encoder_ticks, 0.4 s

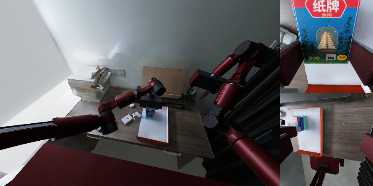R joints 166 -100 -72 -75 -9 142 -3, 573 -238 310, 11 25 -96, -1 -97 -26, 92. L joints -136 -117 142 -57 -23 103 -59, 563 14 88, 1 -1 -100, 0 -100 1, 55. Torso joints 547. Base. Head 10 42. Camera 94 11 704, 73 13 -67, 18 -98 0
3932,911,1227,1192,1945,3664,2018,92,496,722,3662,1401,1789,3223,1375,55,547,0,0,2048,2163,2525

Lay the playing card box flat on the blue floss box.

3932,911,1227,1192,1945,3664,2018,92,500,722,3665,1408,1792,3213,1377,71,547,0,0,2048,2162,2525
